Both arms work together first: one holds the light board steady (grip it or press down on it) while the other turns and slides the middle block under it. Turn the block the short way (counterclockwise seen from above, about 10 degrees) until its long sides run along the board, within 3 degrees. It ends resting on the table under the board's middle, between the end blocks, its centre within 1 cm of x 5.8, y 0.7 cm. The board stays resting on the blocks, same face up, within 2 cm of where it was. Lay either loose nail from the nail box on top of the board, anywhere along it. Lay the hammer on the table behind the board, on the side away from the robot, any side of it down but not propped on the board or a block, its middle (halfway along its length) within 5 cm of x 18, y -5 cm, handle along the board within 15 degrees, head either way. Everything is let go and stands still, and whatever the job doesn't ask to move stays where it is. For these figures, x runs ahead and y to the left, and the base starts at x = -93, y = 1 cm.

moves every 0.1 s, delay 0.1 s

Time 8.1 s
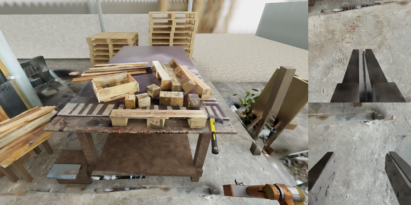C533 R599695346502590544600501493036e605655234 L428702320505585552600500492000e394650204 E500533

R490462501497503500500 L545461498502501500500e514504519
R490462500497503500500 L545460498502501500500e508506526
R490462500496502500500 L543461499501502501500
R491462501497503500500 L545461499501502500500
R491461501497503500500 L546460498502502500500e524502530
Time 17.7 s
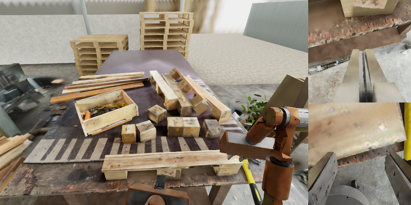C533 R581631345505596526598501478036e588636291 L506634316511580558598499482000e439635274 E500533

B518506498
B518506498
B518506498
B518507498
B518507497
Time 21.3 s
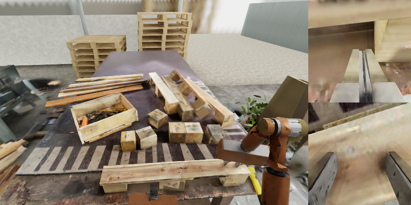C533 R580639345505596526598501478036e587641283 L500652328506557582600500493000e419641277 E500533

L504505518
L507503514
R500501499 L508501507499499500500e509492510
R500502499 L508500500499497500500e513492508
L508499497500496501500
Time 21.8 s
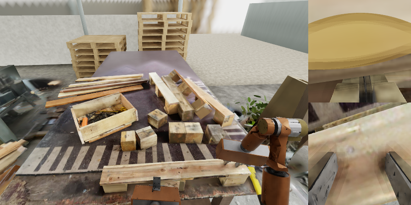C533 R580639345505596526598501478036e587641283 L503653335504557582600500495000e420639281 E500533

L508500496500496500500
L508500496500496500500
R500500500 L507500496499496500500e515493504
L507501495499496500500e514491506
L507500496500496500500
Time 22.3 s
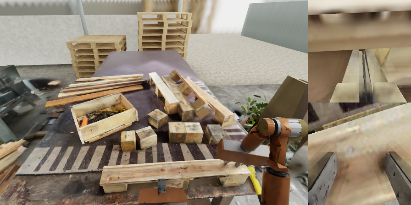C533 R580639345505596526598501478036e587641283 L506653333497558582600500503000e428636281 E500533

L505500498
L502500499
hold
hold
R504489500499500502516 L495495490
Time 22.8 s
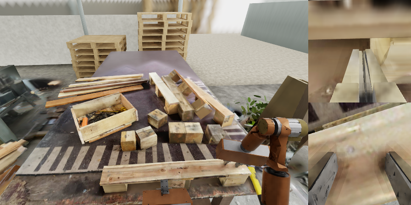C533 R580639345505596526598500478036e588640284 L508653332495558581600500506000e431635281 E500533

R508477500498499504516 L490489481
R530485499497499506500 L492480474495503501500
R550496497497499508500 L495471468491506501500
R557503495497500508500 L497468474485511500500e506490514
R557506495496500508500 L498468482480514500500e506485521
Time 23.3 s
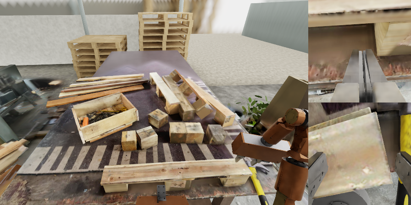C533 R595634343495598521597510479052e597638290 L505643319501566575600501498000e432635280 E500533

R545506496497500506500 L498474490485511501500
R532504497498500504500e531501497 L499482492489508500500
R516502498e520501498 L500491495494504500500
R505501500 L500498499e500496507
Le498497507
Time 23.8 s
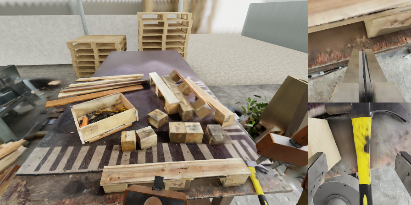C533 R613636342487598517596517479052e611638289 L504633315510580559599500483000e435630286 E500533

hold
hold
hold
R499513499505499501495
R498525498509499502495
R497532497509499502500
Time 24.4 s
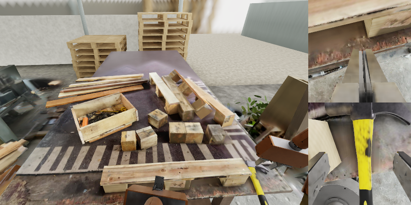C533 R612640342486597522596519481048e610640285 L504633315510580559599500483000e435630287 E500533

R497534498509498502500
R497530500503499502500e499514467
R497525502e503507482
R497521504498499500500
R497520504
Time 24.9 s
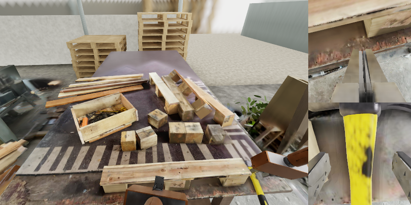C533 R611654343483594530596523484047e607649268 L504633315510580559599500483000e435630287 E500533

R498511503
R499503500
hold
hold
R500501500499500500460
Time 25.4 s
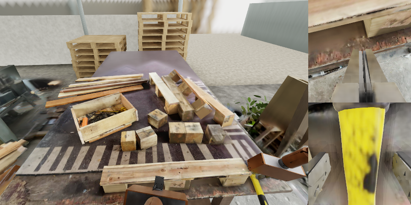C533 R610658344482594528596523484047e606649266 L504633315510580559599500483000e435630287 E500533

R500501500499500500460
R500500500500500500472
R500500500500500500472
R500501500500500500472
R503491501503500499490
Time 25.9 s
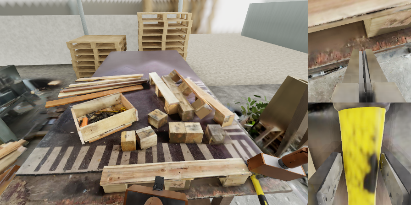C533 R610658344482594528596523484028e606649266 L504633315510580559599500483000e435630287 E500533

R506480502505499498490
R507479505505489497490
R509481510505479496490
R511482511504476495490
R511482511504475495490
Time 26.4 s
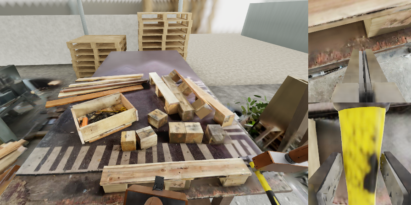C533 R613650346480593531598519507028e614647270 L504633315510580559599500483000e435630287 E500533

R509486509503481496490
R507490507503487497490e523492508
R504494504502494499490e514496503
R502498501
hold
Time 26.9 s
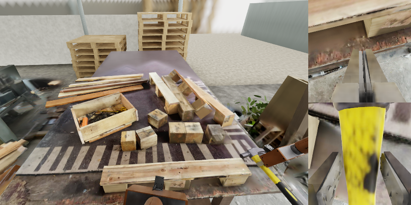C533 R617645349477593529594513533028e625643276 L504633315510580559599500483000e435630288 E500533

hold
B504503498
B509506496
B513509494
B515510494
B516511493
B516510493
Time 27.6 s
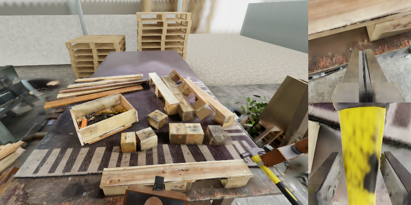C533 R617645349477593529594513533028e625643276 L504633315510580559599500483000e435630287 E500533

B516510493
B516510493
B516511493
B516511493
B516511493
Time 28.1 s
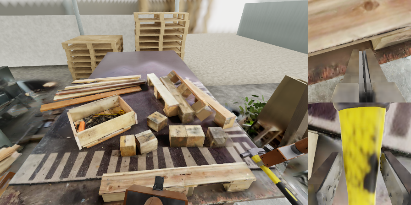C533 R617645349477593529594513533028e625643276 L504633315510580559599500483000e435630287 E500533

B516511493
B516510493
B516510492
B516510492
B516510492
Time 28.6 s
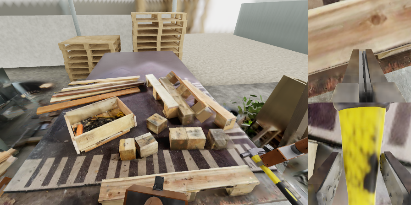C533 R617645349477593529594513533028e625643276 L504633315510580559599500483000e435630287 E500533

B516511493
B516511493
B516511493
B516511493
B516510493
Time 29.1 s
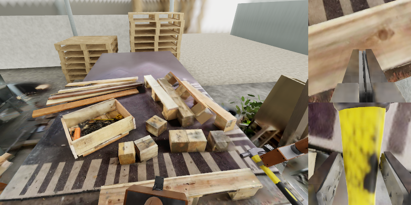C533 R617645349477593529594513533028e625643276 L504633315510580559599500483000e435630287 E500533

B516510493
B516510493
B516511492
B516511492
B516511492
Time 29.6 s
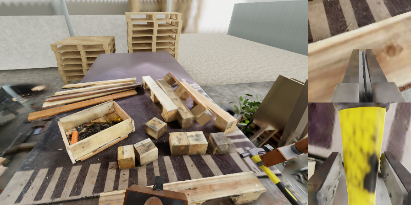C533 R617645349477593529594513533028e625643276 L504633315510580559599500483000e435630287 E500533

B516510493
B516510493
B516510493
B516511493
B516511493
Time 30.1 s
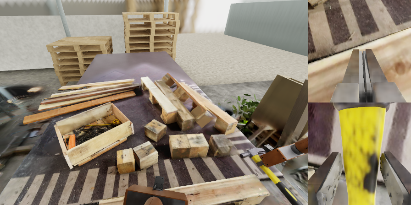C533 R617645349477593529594513533028e625643276 L504633315510580559599500483000e435630287 E500533

B516511493
B512508495
B508505497
hold
hold
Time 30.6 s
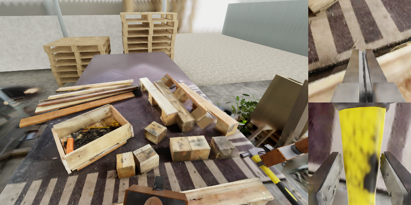C533 R617645349477593529594513533028e625643276 L504633315510580559599500483000e435630288 E500533

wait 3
R493498500499493499490 L495499507499502500528
R487495499499487499490 L489497514498503501528
R479491499499480498490 L480495524496505503512
R473489499498474497490 L475494531495507503500e471488532
R470489499498471497490 L472493535495507503500e467485534
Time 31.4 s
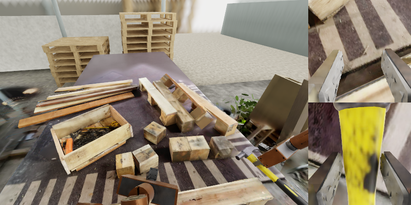C533 R609642349473594521583511555028e626640281 L498632322511583554597502476028e429628293 E500533

R470490498498471498490 L469491538494508504500
R469493498498471498490 L469492538494508504500
R469495498499471497490 L469492537494508504500
R469496497499472497490e498487520 L469492538494508504500
R468496497498472497490e497486521 L469491538494508503500
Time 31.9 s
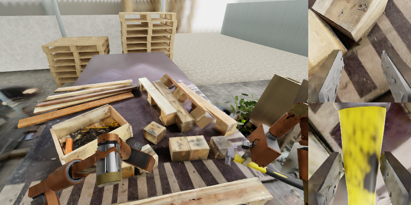C533 R592638347471596502542511590028e624633293 L482628341513590542592505460028e412620308 E500533

R467497497498472497490 L469491537494507503500
R464498496498474498490 L469492537494507504500
R452500493499483499490 L469492537494508504500
R440501491500491500490 L469493538494508504500
R436503489500492500490 L469495538494508504500
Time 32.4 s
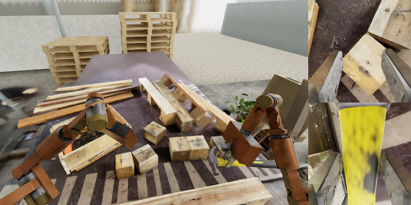C533 R571637345476596488501512599028e613628301 L466624361512595529583506445028e399610318 E500533

R436503489500492500490 L469496537494508503500
R436506489500492500490 L469497537494508503500
R435509487500493501490 L468498538494507504500e491479511
R437516485499497501490e441504476 L469499538494507504500e495478511
R440522485 L470501537494508504500
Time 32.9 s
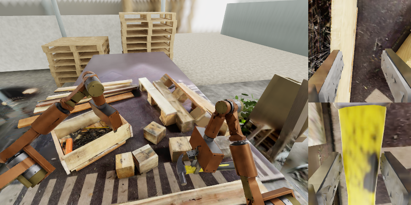C533 R537641339478597486488512599028e581631296 L449623382508598516573505431028e391598325 E500533

R457525490 L469502537494508504500
R472527496 L469502537494507503500
R487524500 L472506534494507503500
R496520501 L475512530494507504500
R499516500 L483512521496505503500
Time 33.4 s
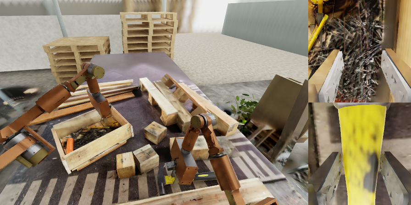C533 R520654336478596486488512599028e571633288 L433626401503600503561501420028e391584331 E500533

R500514499 L490511514498503501500
R501508499 L495507506
R500502500
hold
hold
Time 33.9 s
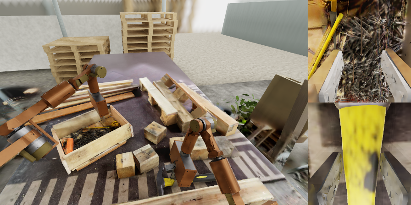C533 R519657336477596486488512599028e571635287 L429630406501600500557499418028e395580332 E500533

hold
R501501500500499500522 L499507499500500501495
R500500500500499500522 L499513498500500501495
R500500499500500500514 L498520498
L497527497
R501487500 L497524496
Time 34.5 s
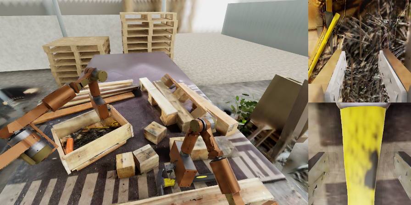C533 R519658336477596486487511599050e571634287 L429635406501600500557500418023e395583331 E500533

R502474501 L498520497499501501500
R512467502502504500500 L498517499
R523464502504508500500 L499515499
R537468503506513500500 L500514499
R547473504507517500500 L500514500
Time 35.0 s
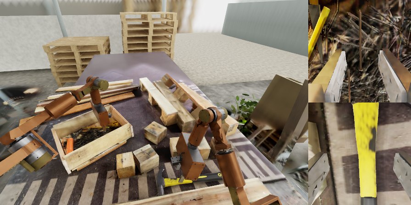C533 R527643337476597491496508600050e572632291 L428645405500600500556500417023e394588330 E500533

R540481503506514500500 L500513500
R529486502505510499500 L500513500
R514493501502505499500 L500508500
R503499500
hold
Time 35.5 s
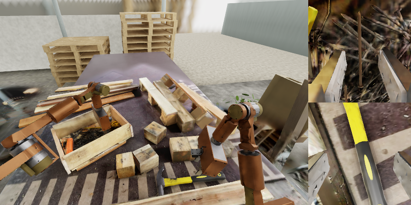C533 R542635338476597504515499599050e579633292 L428651405500600500556499417023e395590329 E500533

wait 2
L499501500
L499502500
L500502500
hold
L499502501
L499503501
L500502500
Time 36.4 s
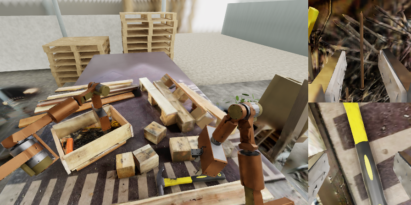C533 R542635338477597504515499599050e579633292 L428651405500600500556500417023e395590329 E500533

L500501500
L500502500
L500503500
L500503500
hold
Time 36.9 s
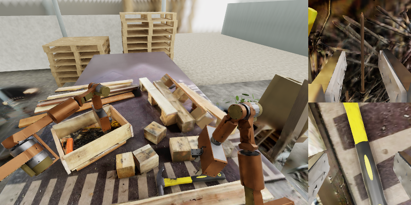C533 R542635338477597504515499599050e579633292 L428652405500600500556500417023e395590329 E500533

L500502500
L500502500
L500502500
L499503500
L500503500
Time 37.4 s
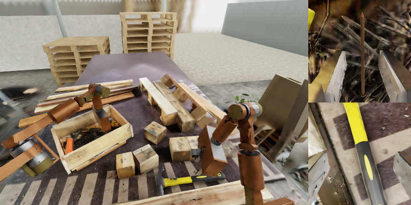C533 R542635338477597504515499599050e579633292 L428653405500600500556500417023e395591329 E500533

L500500500
L500500500
L500500500
L500499499
hold
L500500500500500500477
L500501500500500500477
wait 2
